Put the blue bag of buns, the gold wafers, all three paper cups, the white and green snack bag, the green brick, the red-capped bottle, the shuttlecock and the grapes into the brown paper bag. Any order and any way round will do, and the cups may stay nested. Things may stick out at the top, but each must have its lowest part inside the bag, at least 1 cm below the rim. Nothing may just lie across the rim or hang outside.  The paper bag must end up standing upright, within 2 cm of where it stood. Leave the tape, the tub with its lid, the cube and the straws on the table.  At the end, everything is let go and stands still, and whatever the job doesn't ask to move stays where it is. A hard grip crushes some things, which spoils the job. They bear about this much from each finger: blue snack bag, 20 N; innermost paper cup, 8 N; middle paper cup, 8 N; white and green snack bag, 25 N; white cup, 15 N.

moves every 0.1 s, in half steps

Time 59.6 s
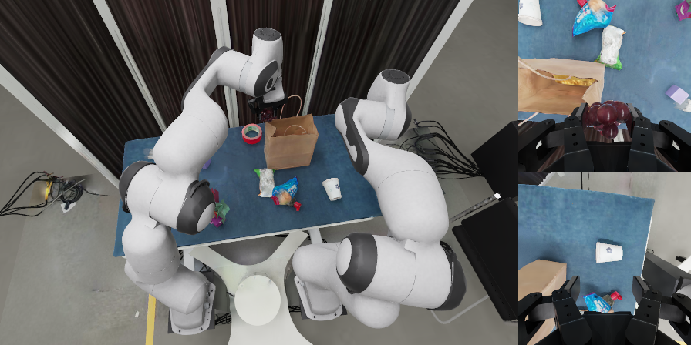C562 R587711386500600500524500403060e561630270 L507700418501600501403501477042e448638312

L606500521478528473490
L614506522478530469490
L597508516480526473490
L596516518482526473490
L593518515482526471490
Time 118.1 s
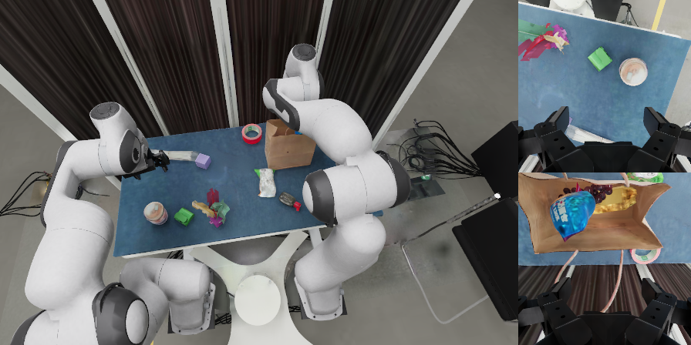C562 R528716444495596527401498488080e549632312 L405713365500600500405500467084e421635247

R505498495
R505498495
R505498495
R505498495
R507498495
R507498495
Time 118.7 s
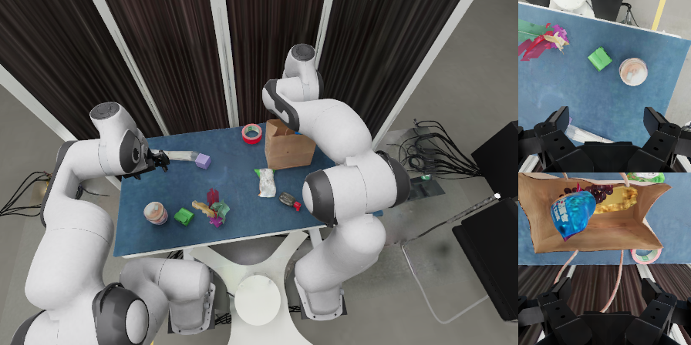C562 R528716444496596527401500488080e549632312 L405713365500600500405500467084e421635247

R507498495
R505498495
R503500494
R503500494
R501502494
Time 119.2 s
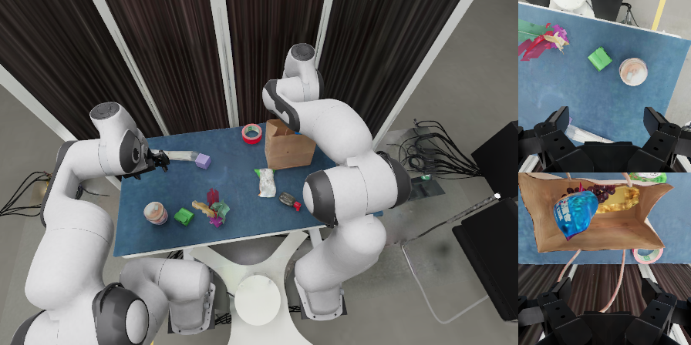C562 R529715444497596527401501488080e549631311 L405713365500600500405500467084e421635247

R501504494
R501504494
R501504494
R500506484498496498484
R501506476497494495484
R499510449491488491486
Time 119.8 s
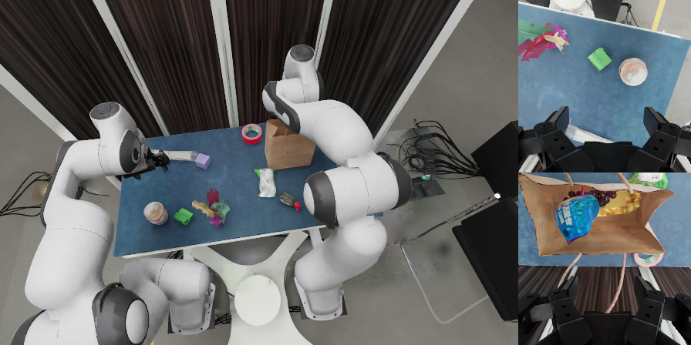C562 R529716442499597526401502486064e550631310 L405713365500600500405500467084e421635247

R496510427486484486500
R491512410482480481500
R484512401481476479500
R483512409482478481500
R478516410482478483500
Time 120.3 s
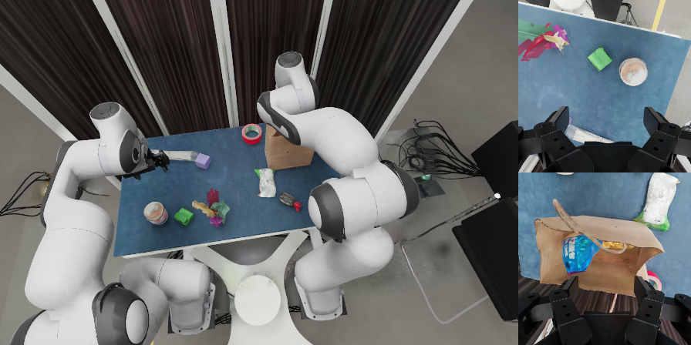C562 R528718426509599515404513474063e551629304 L405713365500600500405500467084e421635247

R476522412480476483500
R478522424482478485500
R476530424480476485500
R474536424476472484500
R479534436480474487500
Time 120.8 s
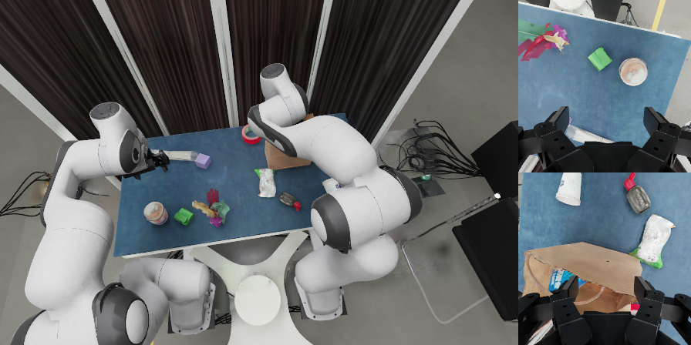C562 R524723410519598503410519462063e551629299 L405713365500600500405500467084e421635247

R479542436478472487512
R479548436476472486512
R483544447477474489510
R483554449475474488500
R483564451471472488500
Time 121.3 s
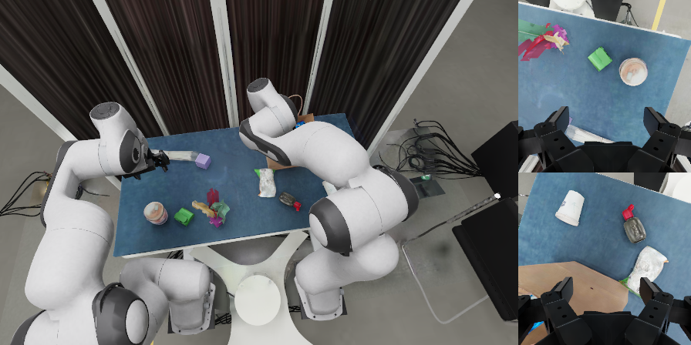C562 R522730398529595493417521448075e549629300 L405713365500600500405500467084e421635247

R483564461473474488500
R483576465471474488500
R482584467469474490500
R486580472471476490500
R488586474469476490500
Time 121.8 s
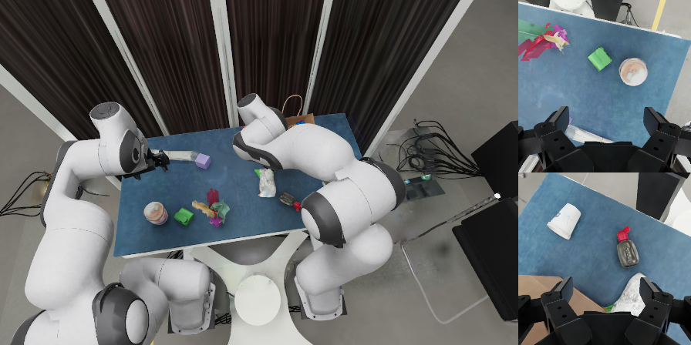C562 R521742389538591482426519435075e545630305 L405713365500600500405500467084e421635247

R488590474467474491500
R487582478469476492500
R487582480469478494500
R486578482471478494500
R488566488475482494500
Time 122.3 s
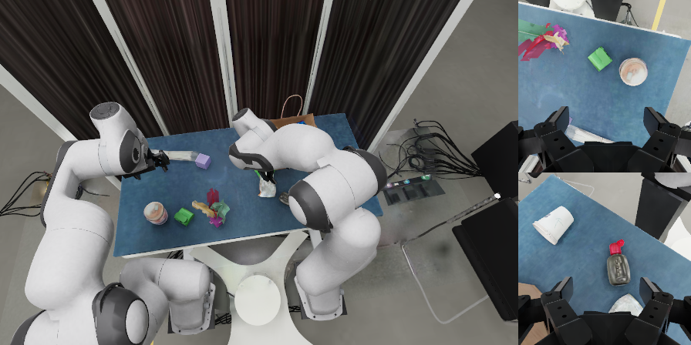C562 R521755382546584473434512425075e540633314 L405713365500600500405500467084e421635247

R485560494476484497500
R484550500478484497500
R483544504480486497500
R483536508482488497500
R482532510484490500500
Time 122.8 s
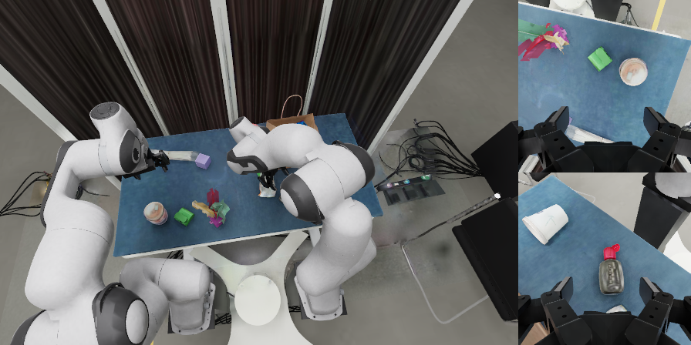C562 R521763379551580467439507421075e536636319 L405713365500600500405500467084e421635247

R482530510486490500500
R482530510486490500500
R482528510486490500500
R482528510488490500500
R482526512488492500500
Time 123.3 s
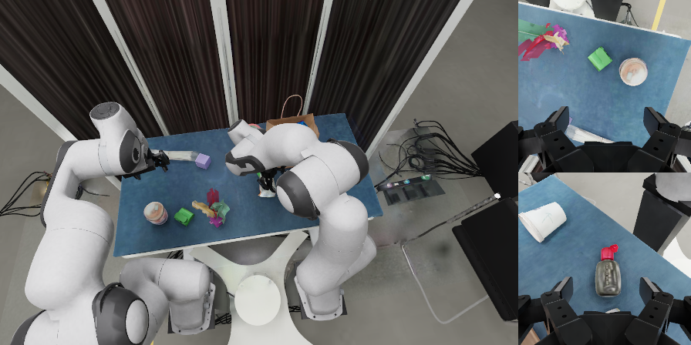C562 R521766378552578465441504419075e534638322 L405713365500600500405500467084e421635247

R484522512490492501500
R484518514492494501500
R486514514492494503500
R486512514492494503500
R486512514493494503500
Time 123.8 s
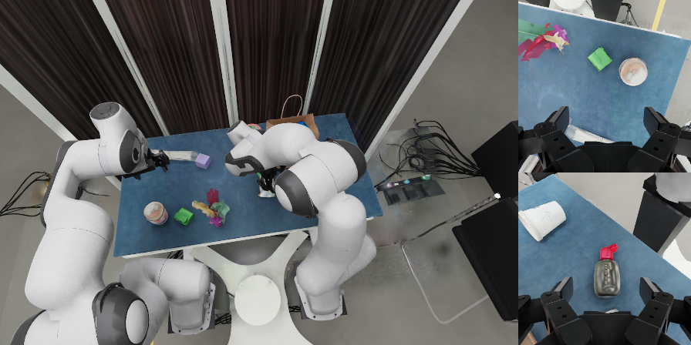C562 R521767377553577465442503419075e533639323 L405713365500600500405500467084e421635247

R486512514493494503500
R486512514493494503500
R486512514493494503500
R486512514493494503500
R486512514493494503500
R486512512494496501500
R491510509
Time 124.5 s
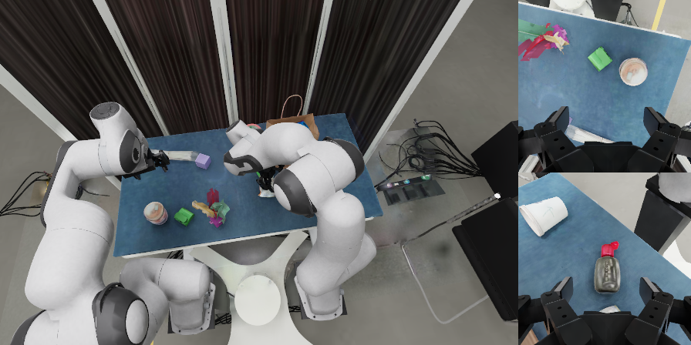C562 R519767379553577465444501417075e533639324 L405713365500600500405500467084e421635247

R495508505
R498504502
hold
hold
hold
hold
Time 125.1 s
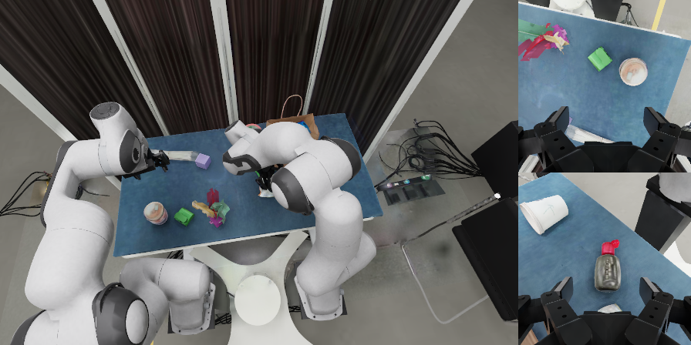C562 R519768379554576464444501417075e531640326 L405713365500600500405500467084e421635247

hold
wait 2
R496500497
R496500497
R501508494498502500500
R503516492496504497500
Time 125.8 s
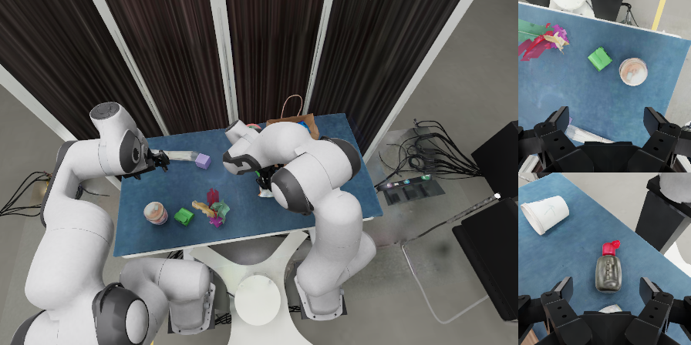C562 R519768379554576464444501417075e531641326 L405713365500600500405500467084e421635247

R512532488491504491500
R517546482490504486500
R519558482488506482500
R520564485489506480500
R520564487489506480500
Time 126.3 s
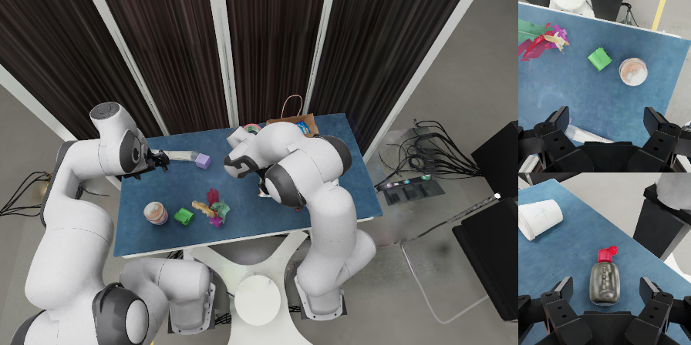C562 R523776376559569457443498418075e528645331 L405713365500600500405500467084e421635247

R520562489491506479500
R519556493494504483500
R517552494498504486500
R514546498501502490500
R512540500505502493500
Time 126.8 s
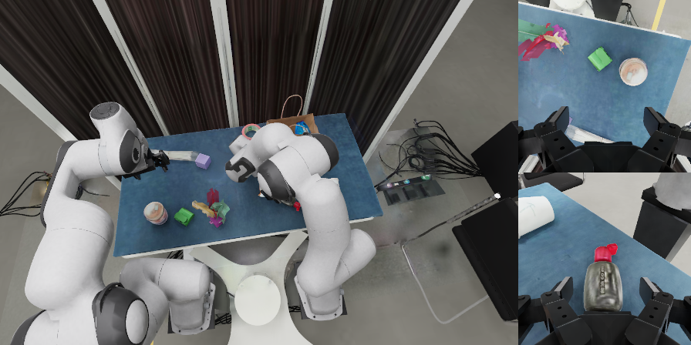C562 R526786372562561451441496419075e523653339 L405713365500600500405500467084e421635247

R510534503507500495500
R507530505508500497500
R507528505508500497500
R507528505508500497500
R507530505508498497500
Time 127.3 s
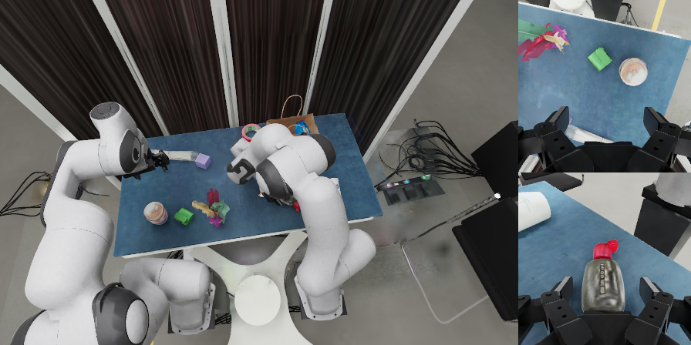C562 R528789372563560450440496420075e522655340 L405713365500600500405500467084e421635247

R505526505510498497500
R507526507510498497500
R507524505510498497500
R507520507508498497500
R507516507508498497500
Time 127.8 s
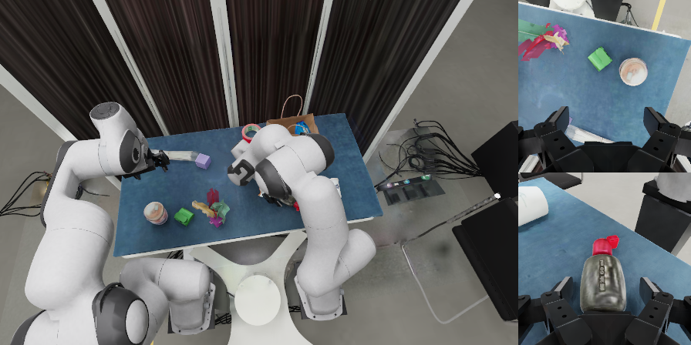C562 R528792371563560450440496420075e522656341 L405713365500600500405500467084e421635247

R507514507508498499500
R505512509508498499500
R505512509508498499500
R505512507508498499500
R505512507508498499500
R505512507508498499500
R505512507508498499500
R505512507508498499500
R505510505508498497500
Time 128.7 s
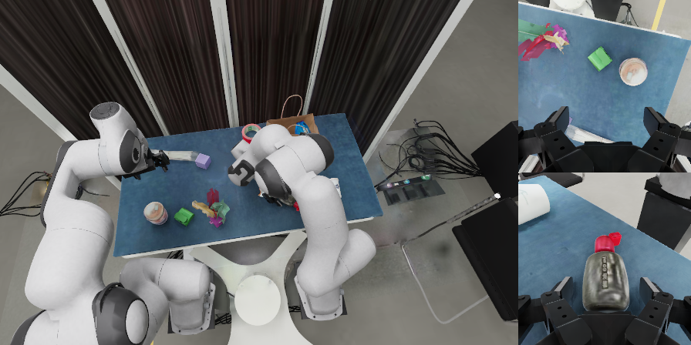C562 R528792372563561452441498420075e522656342 L405713365500600500405500467084e421635247

R506506501
R505502497
R503500496
R501500496
R501500496
R501500496
R501500494
R501500494
R501500494
R501498496
R501498496
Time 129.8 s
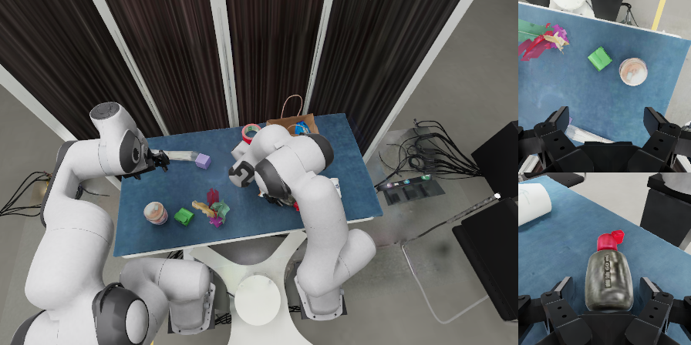C562 R529793373564561453441500419075e522657342 L405713365500600500405500467084e421635247

R501498496
R499498496
R499498496500500502460
R499498496500500502460
R498496498500500502460
R500496498500500502460
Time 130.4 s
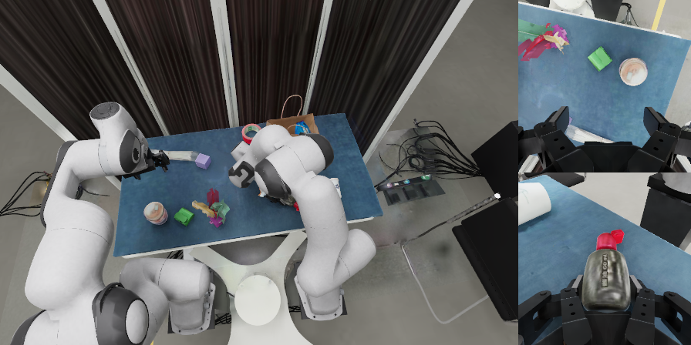C562 R528794372564561454441500419048e521657342 L405713365500600500405500467084e421635247

R500496498500500500462
R500496498500500500462
R500496498500500500462
R500496498
R500496498
R500496498
R500496498
R498486502
R493474503
R484444510
R475414517
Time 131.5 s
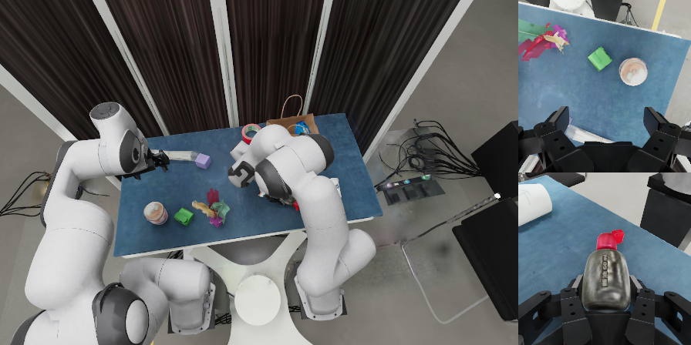C562 R528792373564562454442501419048e522655340 L405713365500600500405500467084e421635247

R469388522498500502490
R464372527
R473372518490494515490
R485376508484488528490
R496386499478482539490
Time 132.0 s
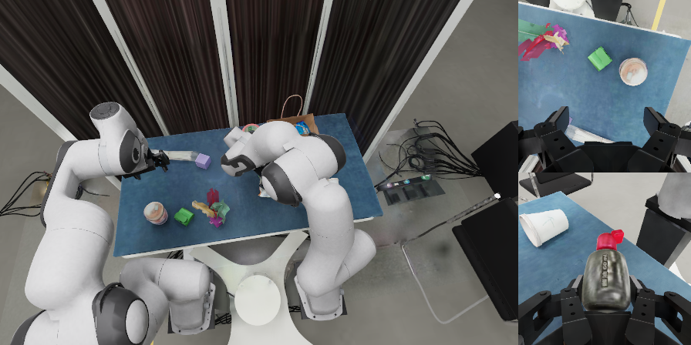C562 R523771378563565457446497416048e527646332 L405713365500600500405500467084e421635247

R503392492475482545490
R508398489473480547490
R506402489473480549490
R501406492475478549490
R498410498477476549490
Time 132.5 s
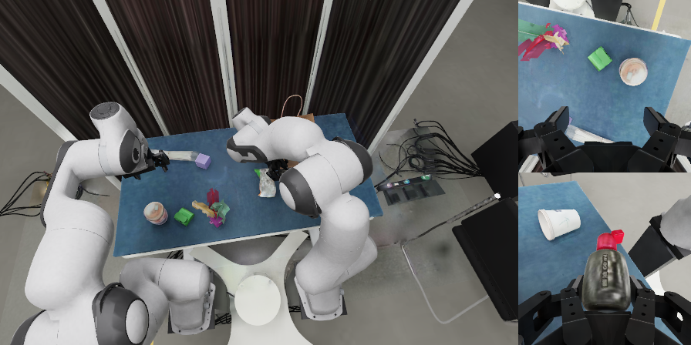C562 R527754381552574458463476410048e537637322 L405713365500600500405500467084e421635247

R498412502479474550490
R495414505479474550490
R495418507479474550490
R496418512481472550490
R495420520481472550490
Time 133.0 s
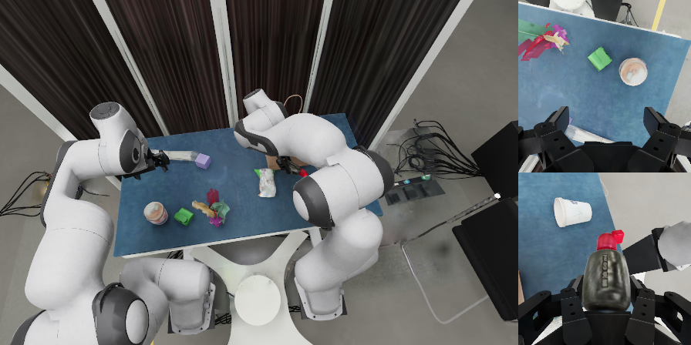C562 R529740385540583460488462408048e544632313 L405713365500600500405500467084e421635247

R494420525483470550490
R492420529485470550490
R492422531485470550490
R491424533487468551490
R491426535487468551490
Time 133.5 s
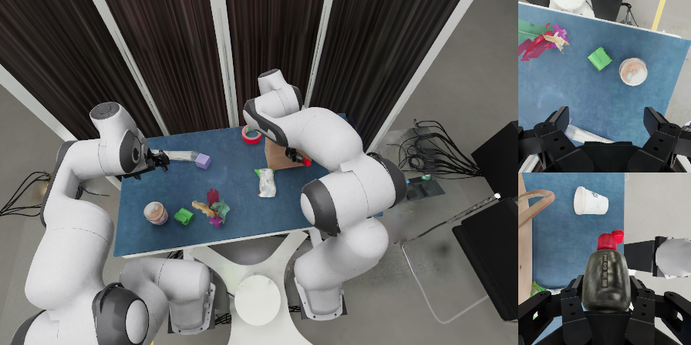C562 R531728391526589462517457411048e547631309 L405713365500600500405500467084e421635247

R491428537489466551490
R493428537491466551490
R492430539493464551490
R492432539495464552490
R490434539495464552490
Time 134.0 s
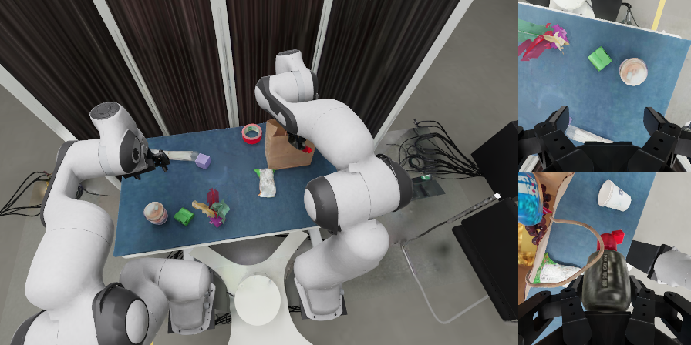C562 R534718399511593464546463419048e549631308 L405713365500600500405500467084e421635247

R490436541497464550490
R490440543499462550490
R489444547499462550490
R489450551501462551490
R490454555501462549490
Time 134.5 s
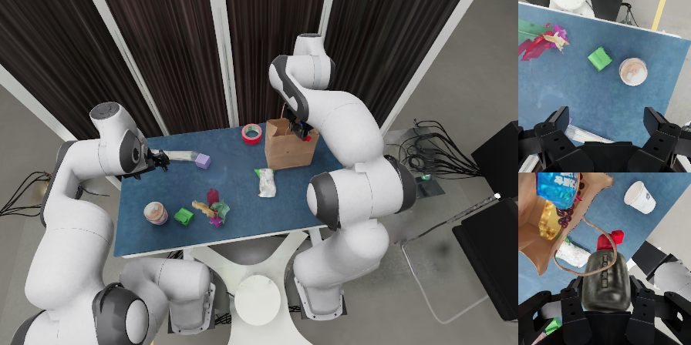C562 R536709406495594468569480431048e551631310 L405713365500600500405500467084e421635247

R489462561503462549490
R489466563505460549490
R489474565507460548490
R489480565507460548490
R487488565508464544490
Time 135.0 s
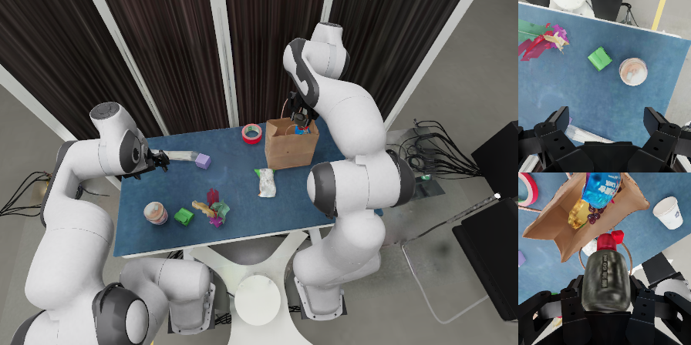C562 R537705415480593470585502448048e552633315 L405713365500600500405500467084e421635247

R485494563508466542490
R483494548506474531490
R482496544504478529490
R480496540504480527490
R481496538505482525490
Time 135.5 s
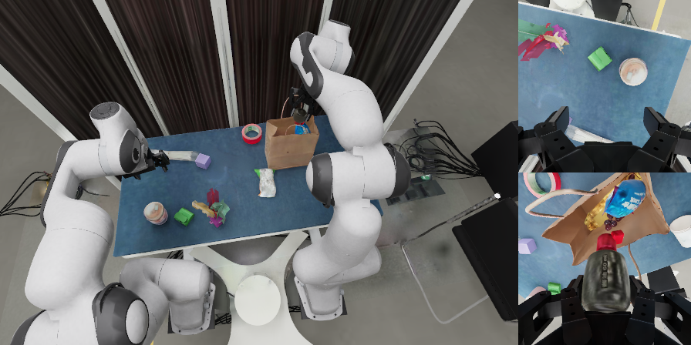C562 R537708422472592471590514459048e553635322 L405713365500600500405500467084e421635247

R483496534505484523490
R483498532505486523490
R481498532505486521490
R482496530505488519490
R482496530505490519490
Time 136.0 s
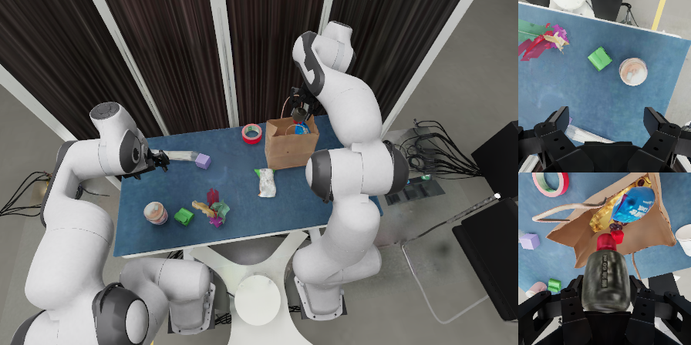C562 R537710424469591471591519464048e553636324 L405713365500600500405500467084e421635247

R482494530505490519490
R482492528504492517490
R482492526504492515490
R482490524504494515490
R481488522504494515490
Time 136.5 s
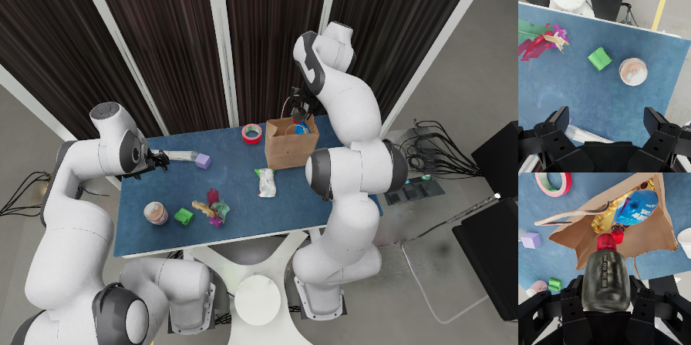C562 R537710425468590471591521465048e553637326 L405713365500600500405500467084e421635247

R481488522504494515490
R483488522504494513490
R483488520504494513490
R483488520504494513490
R483488520504494513490
R483488520504494513490
R483488520504494513490
R485490518503496510490
R492496513501496508490
R495498505
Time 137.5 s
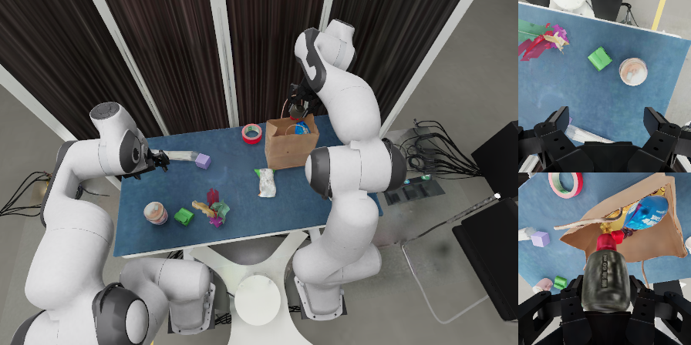C562 R536709428464589473591527467048e553638327 L405713365500600500405500467084e421635247

R496500499
R497498495
R497496495
R497496493
R497496493
R497496493
R497496493
R497496493
R497496493
R495506495495500503490
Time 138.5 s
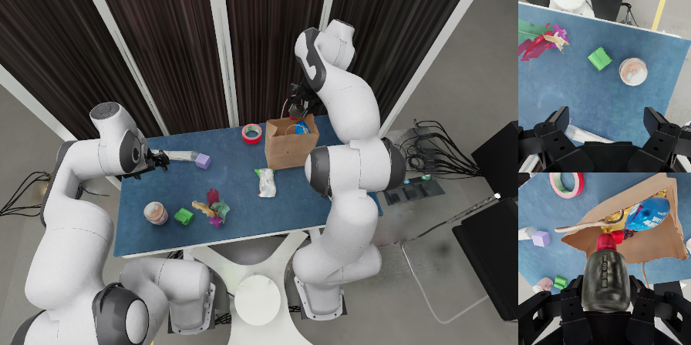C562 R535709428463589472591527468048e553638328 L405713365500600500405500467084e421635247

R494516497495500505490
R492546501495502507490
R489570505494502511490
R488592502494502511490
R486606502497502510490
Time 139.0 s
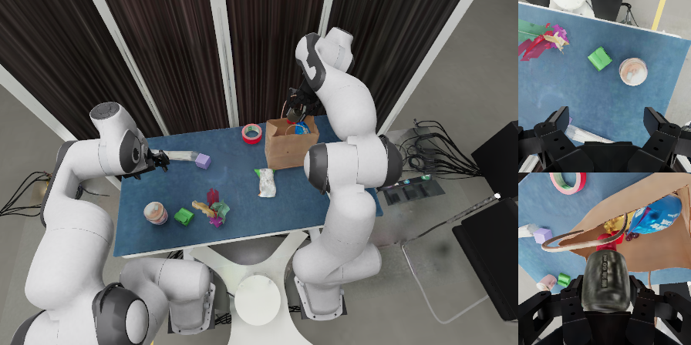C562 R534718429459586469589531467048e553640331 L405713365500600500405500467084e421635247

R490582499499502506490
R489576494
R485570490504502499490
R482572487505502495490
R480572483505502493490
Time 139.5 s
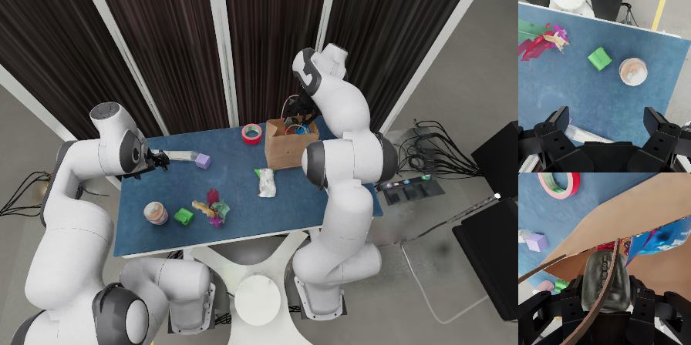C562 R532732430457585469588532466048e552642335 L405713365500600500405500467084e421635247

R482556483505500495490
R486550482505500493490
R490542484505500491490
R492538485505500491490
R492536483506500489490
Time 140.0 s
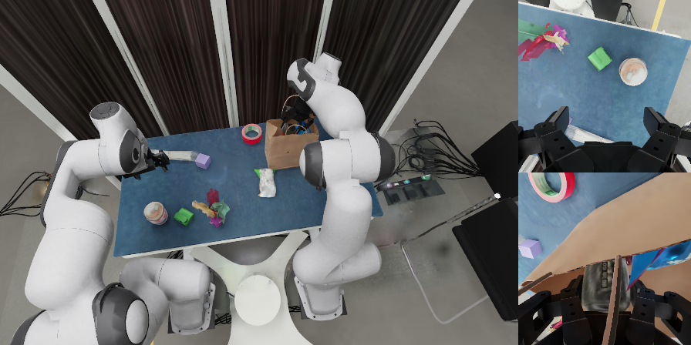C562 R530740429459586470589530465048e551643335 L405713365500600500405500467084e421635247

R494532483506500489490
R496530483504498488490
R499526482504498488490
R501522482504498488490
R500522484504498486490
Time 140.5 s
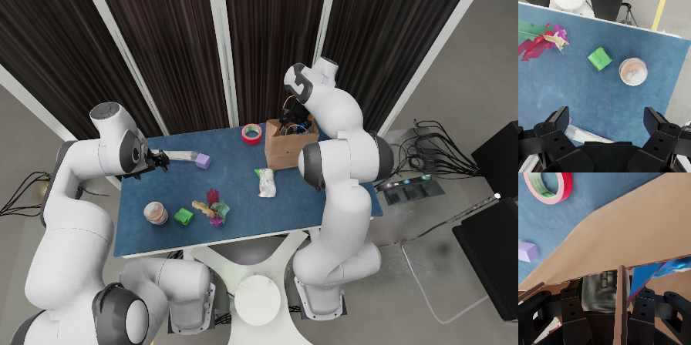C562 R529743428460587471589530465048e550643335 L405713365500600500405500467084e421635247

R501524482504498486490
R503520482504498486490
R503516482504500488490
R504514484502500488490
R504512484502500488490
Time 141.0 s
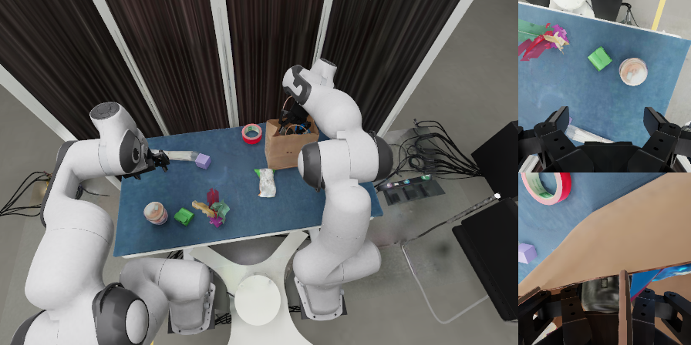C562 R528745428461587472589529466048e550643335 L405713365500600500405500467084e421635247

R504512484502500488490
R504512484502500488490
R504512484502500488490
R502508486503500490490
R502502488
R501498490
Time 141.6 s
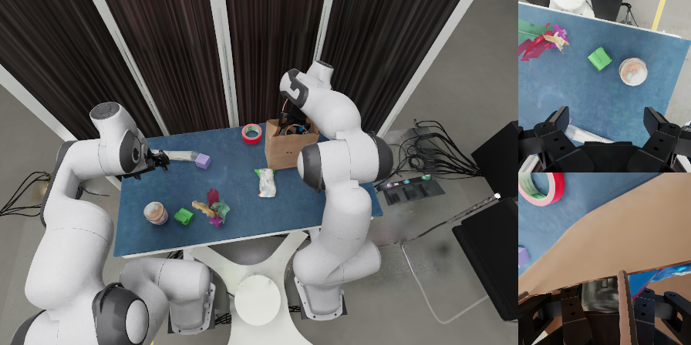C562 R528747427465589472591525467048e549642334 L405713365500600500405500467084e421635247

R501494492
R503492494
R503490496
R503490496
R503490496
R503490496
R503490496
R503490496
R503490496
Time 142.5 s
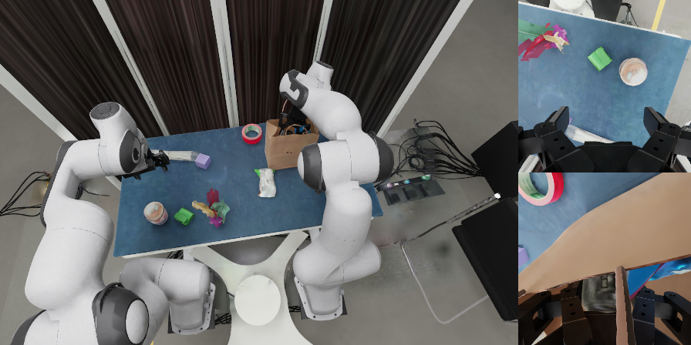C562 R529747426465590473591525467048e549642333 L405713365500600500405500467084e421635247

R501492496
R500496498
hold
hold
hold
hold
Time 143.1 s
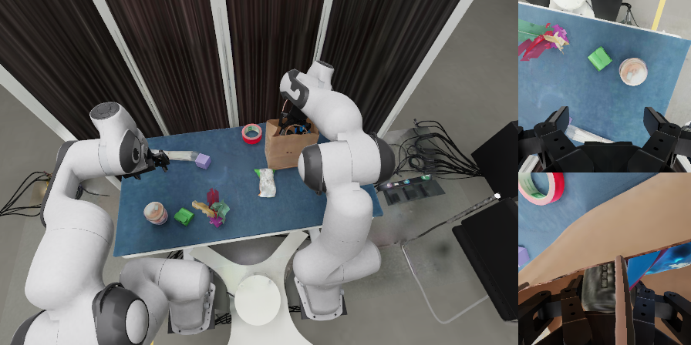C562 R529746426465590473591525467048e550641332 L405713365500600500405500467084e421635247

R500502500498500502514
R500502500498500502514
R500502500498500502514
R500502500498500502508
hold
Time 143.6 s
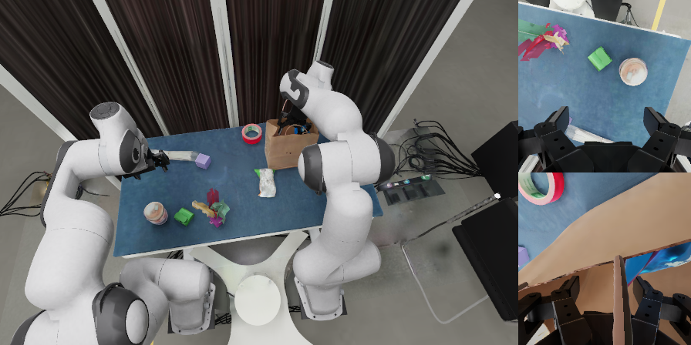C562 R529746426465590473591525467061e550641332 L405713365500600500405500467084e421635247

hold
hold
hold
hold
hold
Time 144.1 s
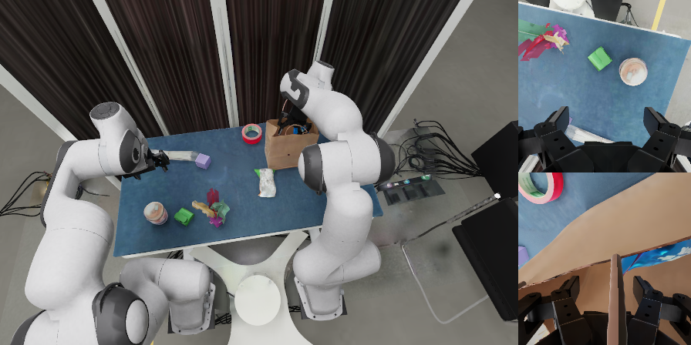C562 R529746426465590472591525466061e550641332 L405713365500600500405500467084e421635247

R499502504
R501492508
R505480511
R512458518
R517438523
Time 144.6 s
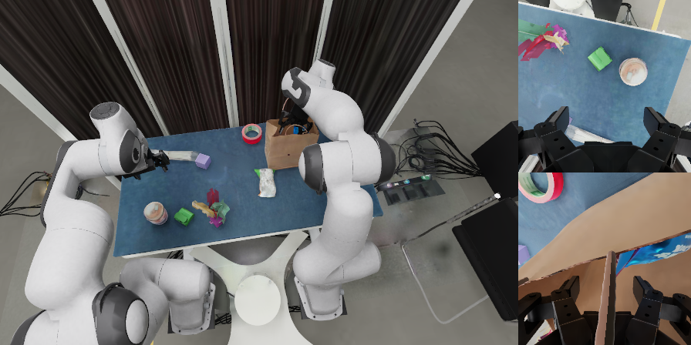C562 R530744426465589472591525466061e550641332 L405713365500600500405500467084e421635247

R526412530
R534392533
R538378534
R538370530
R514406512513490492500
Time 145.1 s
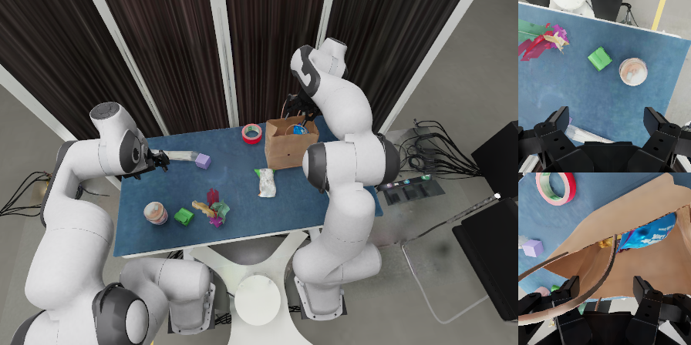C562 R535725431463589472590527466061e552640332 L405713365500600500405500467084e421635247

R490446497524480489500
R467482477532472486500
R452504469538468487500
R462510466530474490500
R471510462527476492500
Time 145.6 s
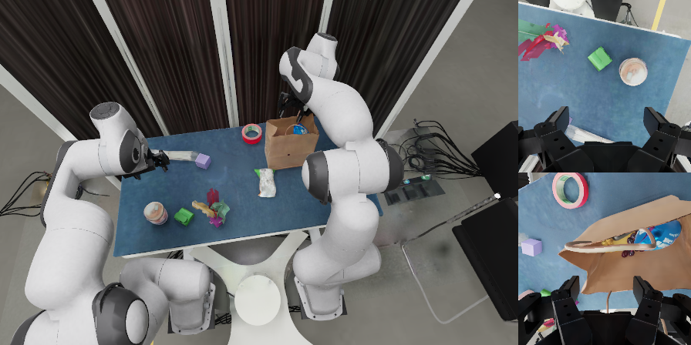C562 R529720430472594482595525481061e551636324 L405713365500600500405500467084e421635247

R483508465527476492500
R489506474525480493500
R488504474525480493500
R489504476523482495500
R489502478521482495500
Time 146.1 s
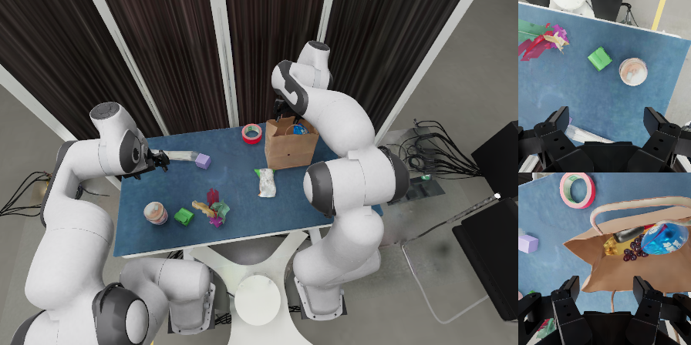C562 R525722427476597490597524493061e550633316 L405713365500600500405500467084e421635247

R492502483517486496500
R492500485517486494500
R492502485517486494500
R496500487515488496500
R496500487515488496500
